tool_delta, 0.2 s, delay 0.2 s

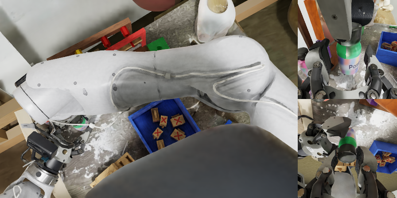R -178 871 143, -3 100 -2, 73 3 69, 34. L -172 919 149, 53 -9 84, 85 0 -53, 61. Camera 1022, 0 98 21, 100 0 0

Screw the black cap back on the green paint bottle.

R500500500500500500466 L498500486500499500501
